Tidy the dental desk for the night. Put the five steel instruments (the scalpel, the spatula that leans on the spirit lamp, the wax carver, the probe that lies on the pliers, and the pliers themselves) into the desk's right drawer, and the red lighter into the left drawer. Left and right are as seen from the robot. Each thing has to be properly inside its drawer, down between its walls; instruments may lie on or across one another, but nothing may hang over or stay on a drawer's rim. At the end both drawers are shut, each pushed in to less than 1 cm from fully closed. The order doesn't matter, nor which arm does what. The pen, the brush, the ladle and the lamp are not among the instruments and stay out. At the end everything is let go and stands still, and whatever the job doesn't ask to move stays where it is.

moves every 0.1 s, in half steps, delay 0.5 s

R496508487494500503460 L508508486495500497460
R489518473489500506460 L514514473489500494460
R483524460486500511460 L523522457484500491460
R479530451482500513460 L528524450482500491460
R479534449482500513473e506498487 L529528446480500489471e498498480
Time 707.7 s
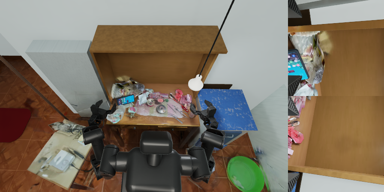C557 R597754401481527594598497521108e583782278 L425760409529529591596499470108e426785284

R479534451482500513483e506498487 L529528448480500489482e497498482
R485538450480502512493 L521532449480498491492
R483536452480502512500 L526532451480500491500
R483540450478502514500 L528534450480500489500
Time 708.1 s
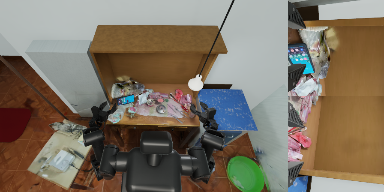C557 R593759394478536591598507520062e583782277 L429765401531537588595490471063e426785282

R495546446474504513500e585460442 L522536451478498490500
R489550439470502515500e577460444 L513542449474496490500e426468452
R483554430469502520500e559466443 L520548440469496487500e439468452
R483560428467502520500e544468441 L525552433469496485500e459474452
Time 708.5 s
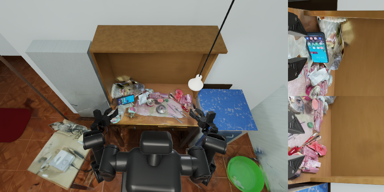C557 R587766384473544586596519520045e585781273 L436771391535547581594478472046e425785279

R485562436469502520500e536466439 L527556432467496486500e471476450
R487558449474502515500 L522556443471498487500
R480556455476500514500 L526554453476500488500
R478556457478500514500e525464449 L531548458478500488500e471468448
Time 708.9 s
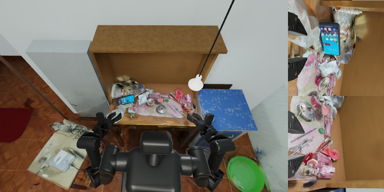C557 R584774377470553579594529517045e593777265 L442777384538553575592470475046e420782272

R479556459478500514500e531458446 L531550458478500488500e462460446
R478558457478498512500 L529552456478502492500
R484548466481500509500 L526544463481500493500
R488536476485500509500e524468475 L520532474484500493500e473472476
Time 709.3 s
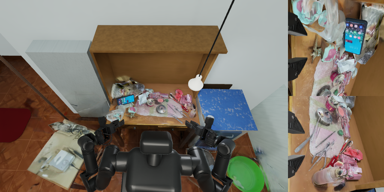C557 R580785366463563569590543509045e599771255 L448787372543563565589457483046e414778264

R491520485493500505500e531464478 L511520484491502495500e466468480
R493522483492498501500 L509520484493502497500
R489520484492498503500 L512520486493500497500
R492520487493500505500 L510518488493500497500e488486490
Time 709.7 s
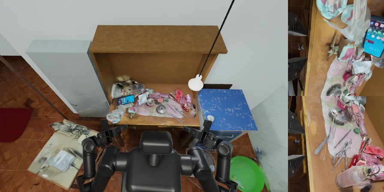C557 R576795359458568560586551502045e603765248 L453796365547568556585449490046e410772256

R494516489492500503500e515484493 L508514488493500497500e484484493
R494514491494500503500e517482493 L508516486494500499500
R496516489494498503500 L508514488493500497500
R496516489494500503500 L508512490493500497500
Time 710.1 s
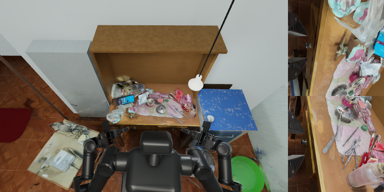C557 R574799357455570556584554500045e606761245 L456799362550570552583445493046e407769254

R495512493494500503500 L505512493
R495508495 L503506495
R500504498 L501504496e493492497
L502502498e493492497
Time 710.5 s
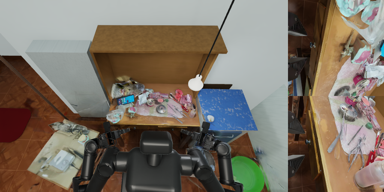C557 R573801355454570554583556497045e608759244 L457802360551571549582444495046e405767252

L502502498
hold
hold
hold
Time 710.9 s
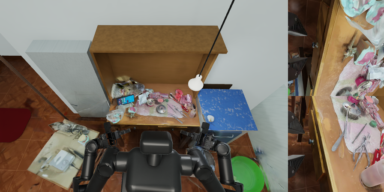C557 R573803354453571552582557496045e608759244 L458803359552571548582443496046e405767252

R487514508 L509516506
R475528517 L519530517
R462538525 L527538526
R459542530 L531542527
R453542531 L534544529499500496500
R453540531 L534542529
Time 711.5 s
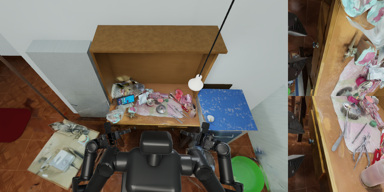C557 R572804354453571552582557496045e608760245 L458804360551572548583444496046e405768253

R454542528 L533544527
R454544528 L534546522
R457544522 L535544516
R458542518 L535542512
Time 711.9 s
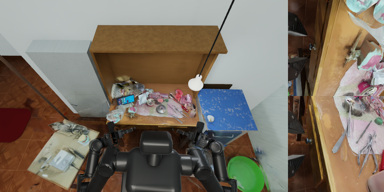C557 R565813360454572552582556496045e604765249 L464813365551571547582443496046e409772257

R472530511 L526528508
R481516505 L517518503
R493504505500500500462 L507508503500500498461
R496500503500500500462 L504502501500500498461
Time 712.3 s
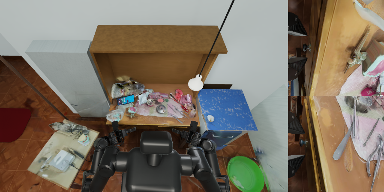C557 R557823365453571552582557496045e600770253 L470823369552571548582443496046e413776260

R499496504502500502472 L502498502500500500471
R499496506502502502489 L500498502500500500489
R499496506502502502489 L500500502500500500489
R499496506502502500489 L500500502500500500489
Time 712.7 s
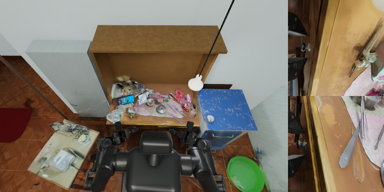C557 R553828366453572551582557496036e597772254 L473827370552571547582443496037e415777262

R499496506 L502498502
R499496506 L502498502
R499496492 L500500488
R498496480 L500498476
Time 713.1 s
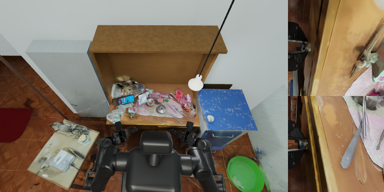C557 R553828366453571552582557496020e597772254 L473827370552571547582443496019e415778262

R497496458 L500498455
R496496444 L498498441
R497496438 L499498435
R497496436 L499498435
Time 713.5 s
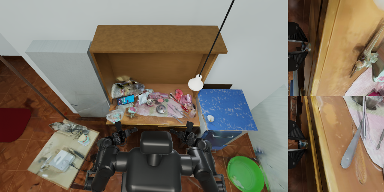C557 R553828365453571552582557496020e597771252 L473827370552571547582443496020e415777260

R497496436 L499498435
R497496438 L499498435
R497496438 L499498435
R497496436 L498498433
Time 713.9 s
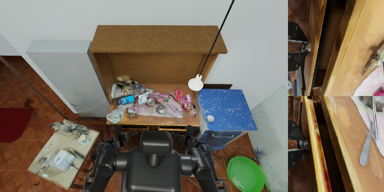C557 R553828355453571552582557496020e596767243 L473827359552571547582443496020e415772251

R497496436 L498498433
R497496438 L499498435
R497496448 L498498445
R498496456 L498498456
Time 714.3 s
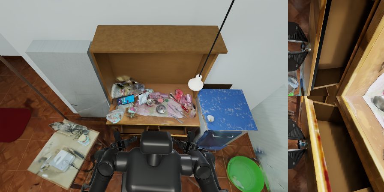C557 R552828343453571552582557496020e594758231 L472827347552571547582443496020e414763239

R498496476500500502517 L500498476
R499496492500500502517e514484498 L501498492
R513478494500500500514e522474496 Le487494504
R526464485500500498506 Le485494505
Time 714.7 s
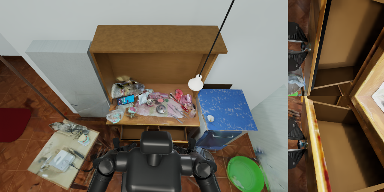C557 R551828331453571552582557496020e592748221 L472827335552571547582443496020e414753229

R521444492504496487486
R506432499506490479485
R497436505507490481488
R490450522506490479495
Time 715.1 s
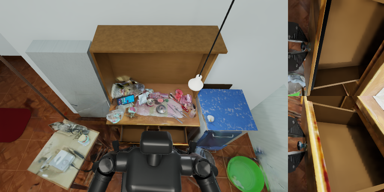C557 R552826327452570552581558496034e593742218 L471827332552571547582443496020e414749226

R483458542508488474500e540536540
R473462564512486478500e548568567
R469474568511486482500
R470478572511488482500
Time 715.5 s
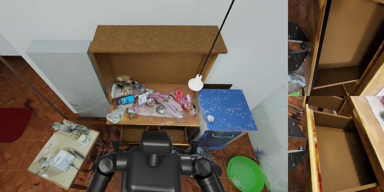C557 R554814326458574552587549502021e597738217 L471827332552571547582443496020e413749227

R473480576513488479500
R473482576511488480500
R472482574511488480500
R479480577512488478500
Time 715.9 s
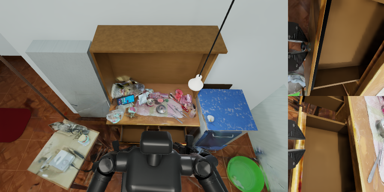C557 R551809335467579552594532510020e603747228 L471827331552571547582443496020e413748227

R481480576510486478500
R488480571505476485500
R493480566503468491500
R508480566501464492500
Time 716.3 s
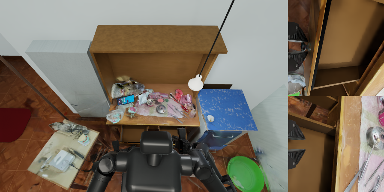C557 R547807349476580555597516518020e607762250 L471827331552571547582443496020e413748227

R511482561499462492500e555446606 Le491496504
R517480564500464490500e554434598 Le491496504
R521482561500464490500
R519480560499464492500
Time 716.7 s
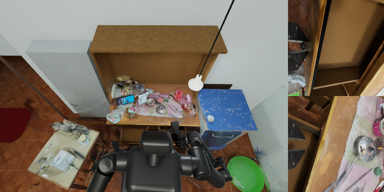C557 R544804361476581553594505535020e611767274 L471827331552571547582443496020e412748227

R519478560499464492500e527434572
R519478560499464492500e538412566
R523482559500464490500
R515488536501480492500
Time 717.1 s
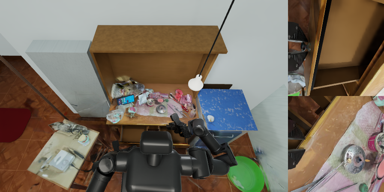C557 R545802372466584542580502560020e619757293 L471827331552571547582443496020e412748227

R512490530501482494500
R508490531497476496500e510450531
R515488536499478494500e507452529
R510492523501488496500
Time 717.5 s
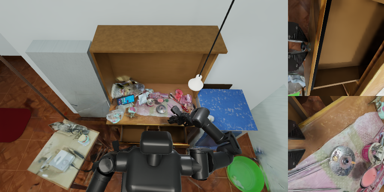C557 R548799383459587530560501580020e624745305 L471827331552571547582443496020e412748227

R507494517501490496500
R505496515499488496500
R505494519500490498500
R501494516500490498500
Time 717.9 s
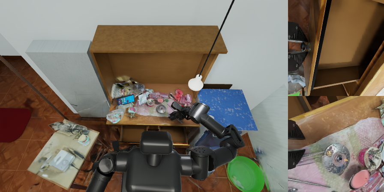C557 R550797388458588522548500588020e626736311 L471827331552571547582443496020e411748227

R501494516500490498500
R499494516500490500500
R501494516500490498500
R499496508
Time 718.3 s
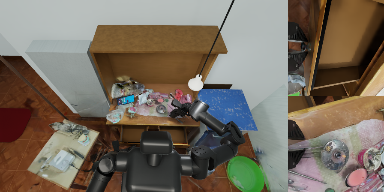C557 R551796391459589519541500591020e626732314 L471827331552571547582443496020e411748227

R497496505
R496498501
R496498501
R496498503
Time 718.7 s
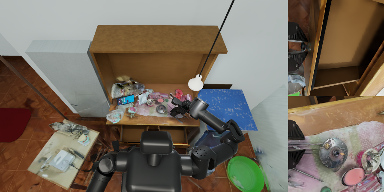C557 R552796394459590515534500594020e625731316 L471827331552571547582443496020e411748227

R496498503
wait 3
R505518495
R510536488500500502500
R512542488
R509534492
R504522497
R502518498
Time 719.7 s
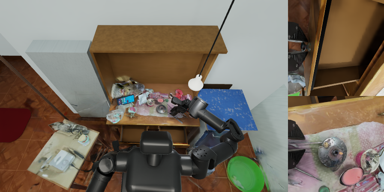C557 R552796395459590515533499594020e625731317 L471827331552571547582443496020e411748227

R502510498500500500480
R502506498500500500480
R502502500500500500487
R502502500500500500495
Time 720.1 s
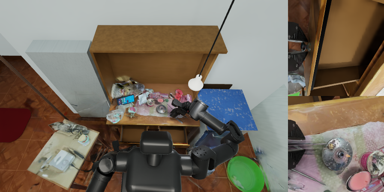C557 R553802393458590515533500594020e626732315 L471827331552571547582443496020e411748227

R504502499500500500495
R504502499500500500495
hold
hold
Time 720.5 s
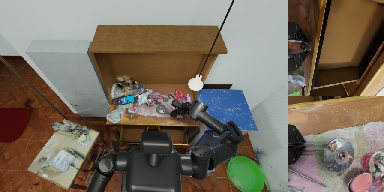C557 R553803393458589515533500594006e626733315 L471827331552571547582443496020e411748227

R502492498
R502482498
R498452500
R495426505
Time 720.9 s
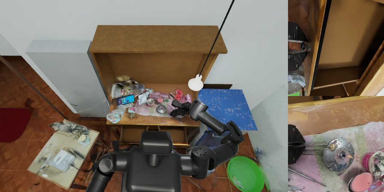C557 R553803393458589515533499594006e626732314 L471827331552571547582443496020e411748227

R495444509
R495476507
R496494501
R496494501
R496494501
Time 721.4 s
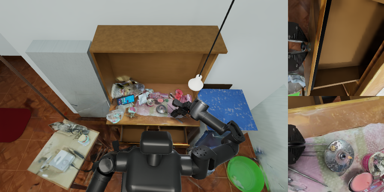C557 R554797392458590514534501594006e626731315 L471827331552571547582443496020e411748227

R496494501
R498496500
hold
hold
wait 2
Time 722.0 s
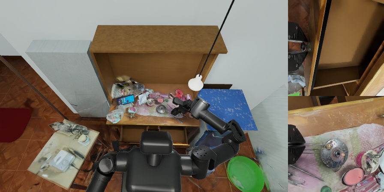C557 R553794393458590515533500594006e627729315 L471827331552571547582443496020e411748227

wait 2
R499504482500498498495
R500508464499496496495
R500514445497494494495
R503514437497494492495
R502512433499494492495
R500508433499492492495
R502508433497492492495
R503506435499494492495
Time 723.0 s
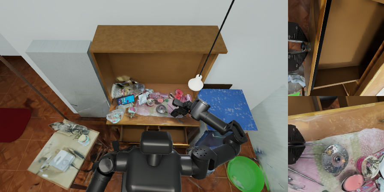C557 R553794387459590513531500595006e628728312 L471827331552571547582443496020e411748227

R502506433499494492495
R500506433499492494495
R501512435499492492495
R503518435497492492495
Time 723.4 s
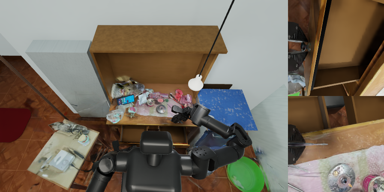C557 R553796373464593510525499597006e631726307 L471827331552571547582443496020e411748227

R500530441497490492495
R501544447496490491495
R501558459496492491495
R497566472497492492495
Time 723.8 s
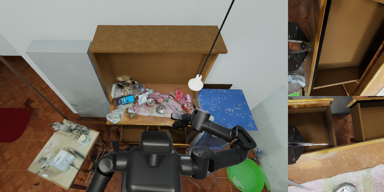C557 R553797360468594508521498598006e633724303 L471827331552571547582443496020e411748227

R497570480495492493495
R498572486495494495495
R498572490
R500572490
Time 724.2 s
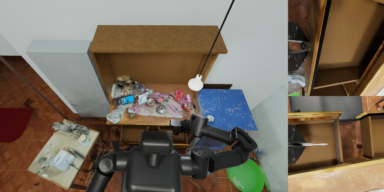C557 R554804351474596506514498599006e633725302 L471827331552571547582443496020e411748227

R501564492
R501556492
R499540494
R499526494
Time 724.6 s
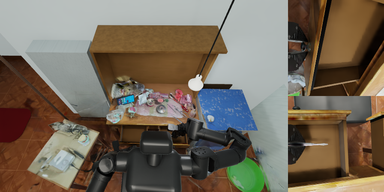C557 R553817350477597504510498599006e632730303 L471827331552571547582443496020e411748227

R500512498498500500514
R500506498500500500512
R500486498500500500510e501504496
R501466496
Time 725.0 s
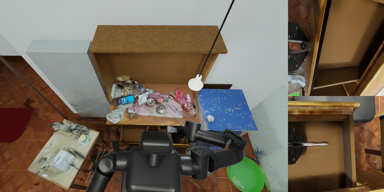C557 R553828349477597503510499599006e630734303 L471827331552571547582443496020e411748227

R500428500500510500500
R502400502500522498500
R503388526506530499500
R500394535504532501500
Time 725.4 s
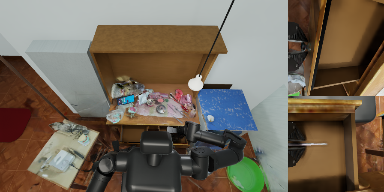C557 R553828349477597502510500600016e630734303 L471827331552571547582443496020e411748227

R505426550505530503511
R517444572504530501511
R522470579502528500508e492472536
R522492575500524500500
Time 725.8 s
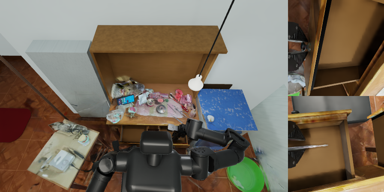C557 R555810348479598504524501597017e630732305 L471827331552571547582443496020e411748227

R520502569500520500500
R520506568500520500500
R517508560500518498500
R515506552500516498500e492482524
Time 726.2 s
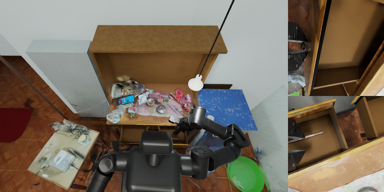C557 R557799359479597510543500590027e628731311 L471827331552571547582443496020e411748227

R511506541500512500500e495478519
R513504526500506498500
R511504518500506498500
R505504519500506500500
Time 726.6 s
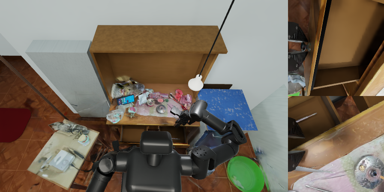C557 R561800373481597513556500583027e626729316 L471827331552571547582443496020e411748227

R505504519498506500500e500478510
R503502518500506500500e500472510
R513502518500506498500
R511504514
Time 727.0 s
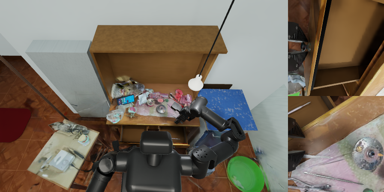C557 R563800379482597514561500579027e625726319 L471827331552571547582443496020e411748227

R507504515500504498500
R502504514e497482509
R501504508e501480504
R507502503
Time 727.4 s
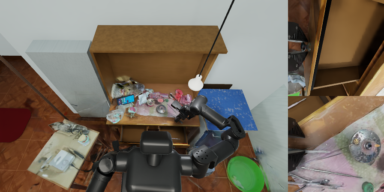C557 R563800382482597515564500577027e624724321 L471827331552571547582443496020e411748227

R506502499
R504502497
hold
hold
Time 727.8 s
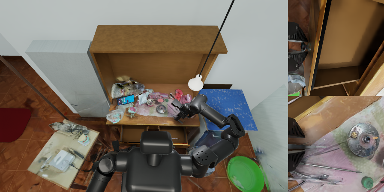C557 R564801385482597515565500576027e624722322 L471827331552571547582443496020e411748227

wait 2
R502506502500504500500
R502512502500508500500
R502516500500508500500
R498510500
R496510501e501486504
R496512501e501484504
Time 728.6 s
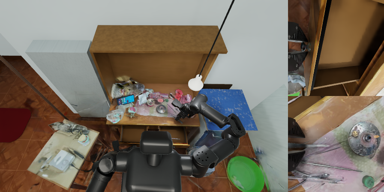C557 R565801385483597515566500575027e624722322 L471827331552571547582443496020e411748227

R504512497
R502510500
R498510498
R497512496
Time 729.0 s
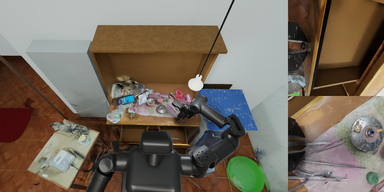C557 R564804386483597516569500573027e624722322 L471827331552571547582443496020e411748227

R500510498
R498508498e501488504
R498510498e499486504
R500500500500500500500
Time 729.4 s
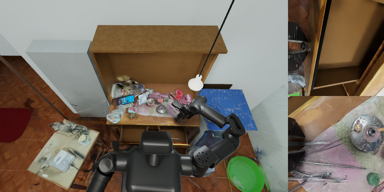C557 R565806386484597516569499573027e624720322 L471827331552571547582443496020e411748227

R500500500
hold
hold
R500502500500500500472
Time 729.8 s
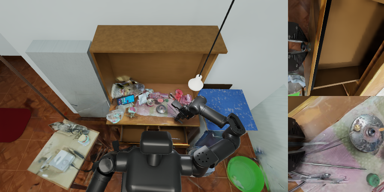C557 R564806386483597517569499573028e624720322 L471827331552571547582443496020e411748227

R500502500500500500472
R500502498500500500481
R500502498500500500491
R502502498500500500491
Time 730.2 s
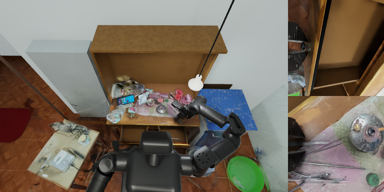C557 R564806386483597517569499573028e624719322 L471827331552571547582443496020e411748227

R502502498500500500491
hold
hold
R500492498
